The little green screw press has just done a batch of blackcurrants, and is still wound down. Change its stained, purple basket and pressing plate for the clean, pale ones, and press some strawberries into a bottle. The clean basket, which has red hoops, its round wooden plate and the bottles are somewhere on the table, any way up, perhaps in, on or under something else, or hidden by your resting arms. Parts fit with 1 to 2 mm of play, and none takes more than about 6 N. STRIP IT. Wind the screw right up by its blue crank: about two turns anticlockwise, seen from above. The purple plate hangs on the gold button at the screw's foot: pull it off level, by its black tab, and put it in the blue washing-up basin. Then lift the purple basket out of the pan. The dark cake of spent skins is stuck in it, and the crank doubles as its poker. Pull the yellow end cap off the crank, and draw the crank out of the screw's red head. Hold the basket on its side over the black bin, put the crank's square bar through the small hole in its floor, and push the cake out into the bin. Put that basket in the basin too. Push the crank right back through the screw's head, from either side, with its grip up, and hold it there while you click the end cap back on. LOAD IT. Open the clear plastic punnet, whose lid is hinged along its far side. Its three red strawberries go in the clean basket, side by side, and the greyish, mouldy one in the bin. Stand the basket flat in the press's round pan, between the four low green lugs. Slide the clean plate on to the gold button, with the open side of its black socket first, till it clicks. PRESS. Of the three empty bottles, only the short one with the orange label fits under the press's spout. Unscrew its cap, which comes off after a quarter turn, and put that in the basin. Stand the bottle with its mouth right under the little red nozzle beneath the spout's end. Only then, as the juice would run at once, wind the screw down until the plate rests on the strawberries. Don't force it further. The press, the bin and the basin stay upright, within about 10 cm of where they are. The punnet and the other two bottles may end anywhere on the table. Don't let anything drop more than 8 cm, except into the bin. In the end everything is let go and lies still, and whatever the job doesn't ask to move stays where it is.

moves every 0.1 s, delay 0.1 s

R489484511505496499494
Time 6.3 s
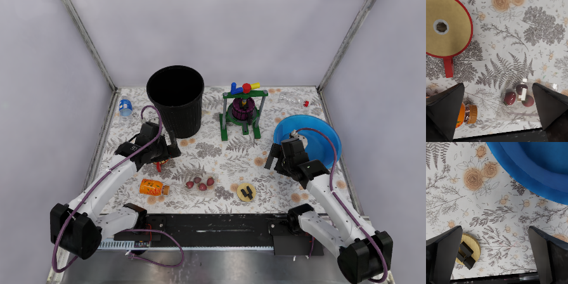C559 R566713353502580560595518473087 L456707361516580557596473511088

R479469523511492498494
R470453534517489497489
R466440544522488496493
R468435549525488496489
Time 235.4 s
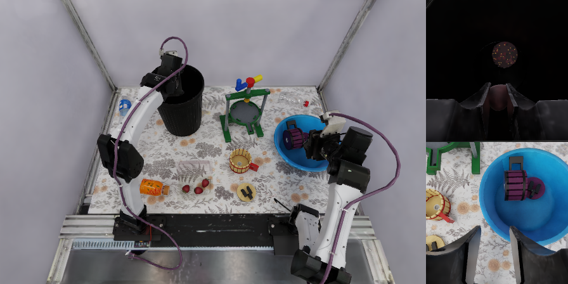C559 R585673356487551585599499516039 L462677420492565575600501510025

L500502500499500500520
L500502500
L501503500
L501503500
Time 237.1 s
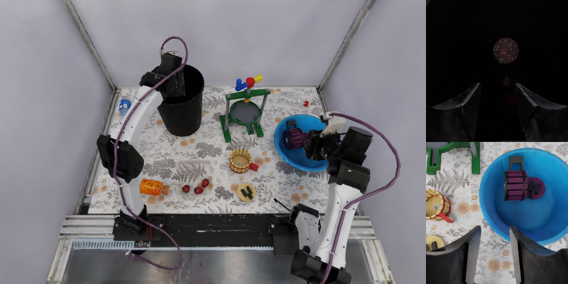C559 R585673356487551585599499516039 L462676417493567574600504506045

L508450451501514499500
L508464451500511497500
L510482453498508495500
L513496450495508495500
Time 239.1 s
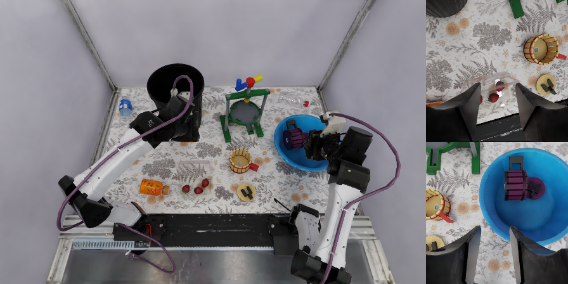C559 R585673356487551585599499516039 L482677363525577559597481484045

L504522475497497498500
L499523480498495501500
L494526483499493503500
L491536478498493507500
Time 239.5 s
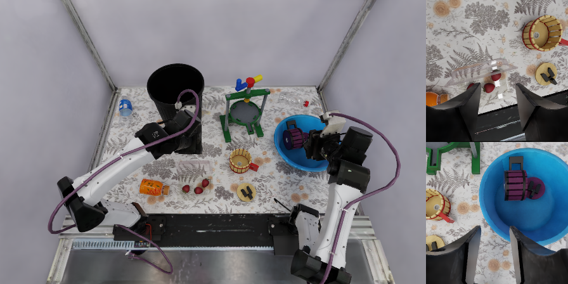C559 R585673356487551585599499516039 L484685354523580556597482485045

L492528482499494505500
L489528486499493507505
L485530487500493509505
L481539483499492513500
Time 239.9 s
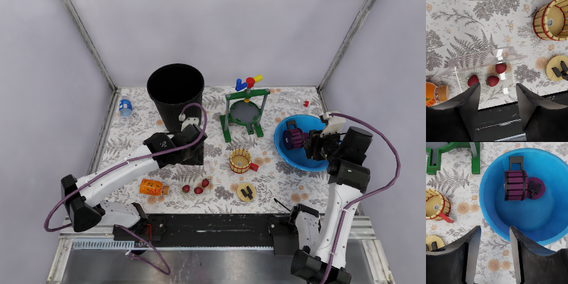C559 R585673356487551585599499516039 L483694348516583554599489488049

L483532486499494510500
L482533486499493511500
L479537486498493513500
L477546483497492517500
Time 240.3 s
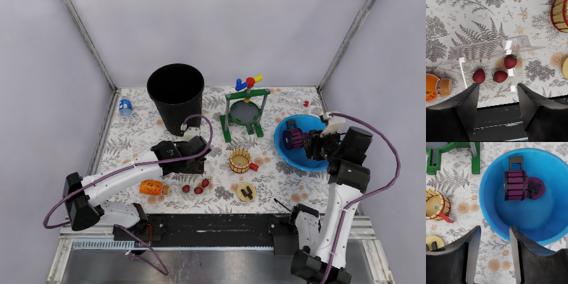C559 R585673356487551585599499516039 L481702344508585553600497491050

L480538486497494515500
L480536489498494514500
L480531491499494511500
L480531491500494511500
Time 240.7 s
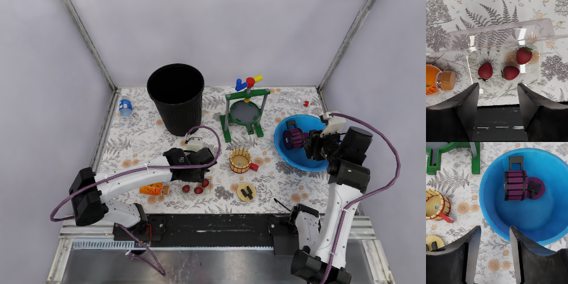C559 R585673356487551585599499516039 L479712339497587550599508493050

L482530491500495510500
L486522495501496507500
L488518498502496505500
L489516500502497504500
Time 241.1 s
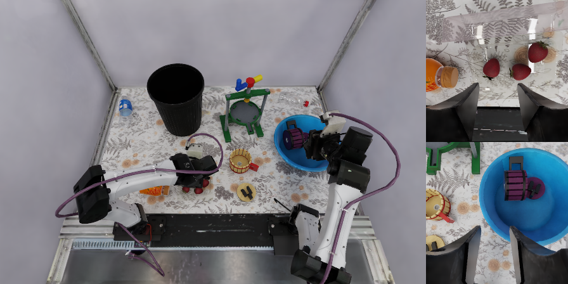C559 R585673356487551585599499516039 L477718337491587548599514494050

L489517500502497504500
L489518500501497504500
L489517500501497504500
L490517500501498504500
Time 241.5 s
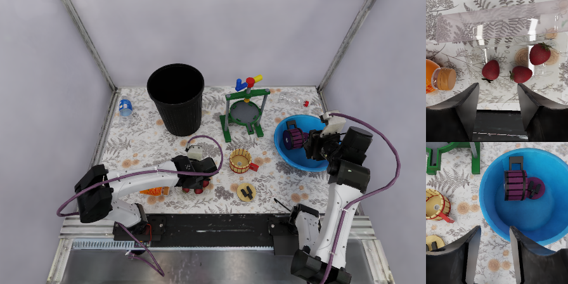C559 R585673356487551585599499516039 L477721337490587548599514495050

L489516499501498504500
L489514499501498504500
L489510499501498504500
L489508499501498504500
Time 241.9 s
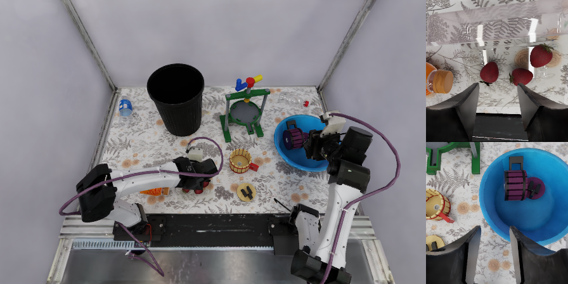C559 R585673356487551585599499516039 L477724337490587548599514495050

L488508499501498504500
L488508499501498504500
L487508499501498504500
L489506499501498504500
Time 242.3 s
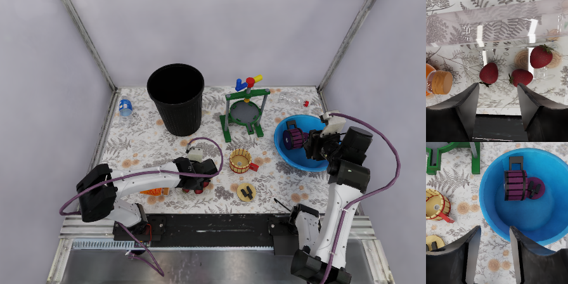C559 R585673356487551585599499516039 L476725337489587548599515495050

L493503500501499503500
L497500500
L497500500
L497500499
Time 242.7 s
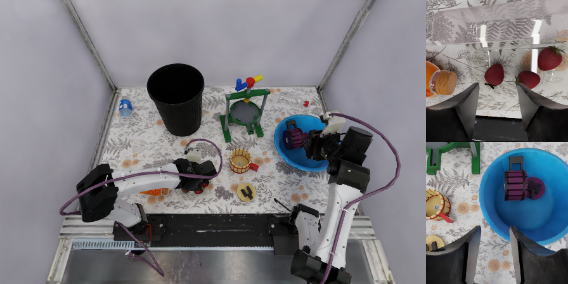C559 R585673356487551585599499516039 L475725337487586549599517497050

L498501499
hold
L498509498500497500491
L497518498502495499491
L497517498502495499493
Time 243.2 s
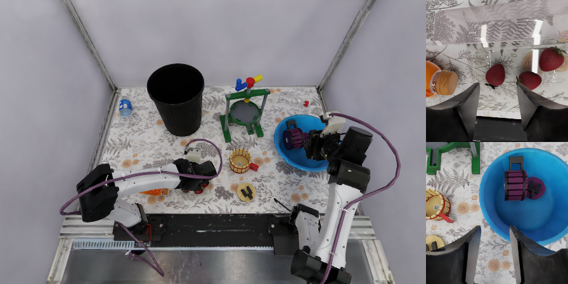C559 R585673356487551585599499516039 L473727337485586549598519499042

L500515500502496498500
L505511503503497496500
L506511504502498496500
L504513503502499497500
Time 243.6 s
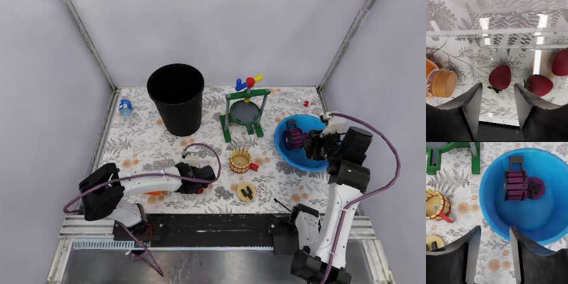C559 R585673356487551585599499516039 L471732336482585549598519502041

L504512503501499497500
L504511502
L504508502
L503508501
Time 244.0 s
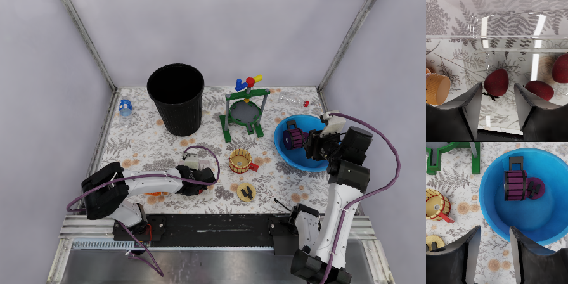C559 R585673356487551585599499516039 L472736336484585550598518502041

L502509501
L501509501
L501506501
L501504500
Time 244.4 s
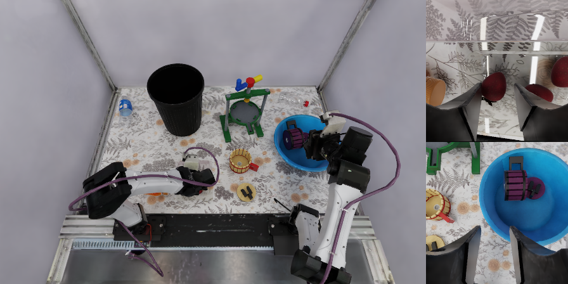C559 R585673356487551585599499516039 L472738337485585551599516503041

L501503499
L500503499
L500502499
L500502498
L499502498
L499502498
L500502499
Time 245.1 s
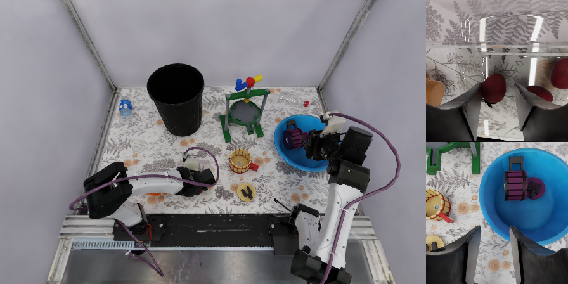C559 R585673356487551585599499516039 L472738337485585551599516503041

hold
hold
hold
hold
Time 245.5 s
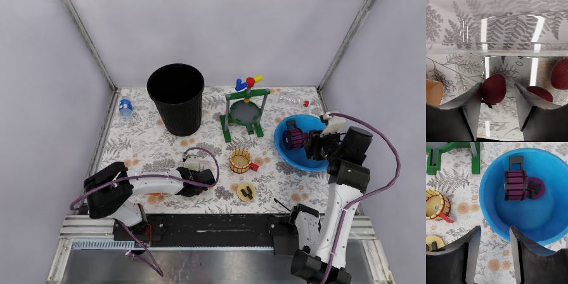C559 R585673356487551585599499516039 L473738337485585551599516503041

L500500499499500500482
L500500499499500500482
L500500499499500500487
hold
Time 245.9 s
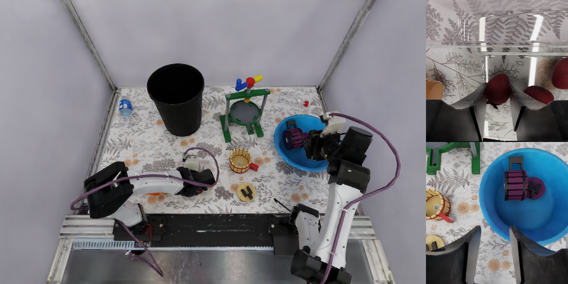C559 R585673356487551585599499516039 L472739336485585550599516503027

hold
hold
L500499500500500500506
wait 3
L500490500503500501500
L500480500506500502500
L503461500508501502500
L507443502511501502500
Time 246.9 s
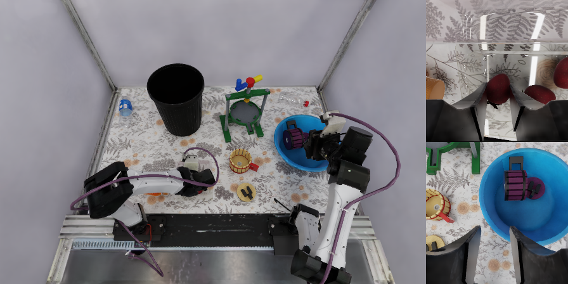C559 R585673356487551585599499516039 L471737335482585549598519502027

L529437504510502498500
L545440505508502495500
L548455507506503496500
L544469510504503499500
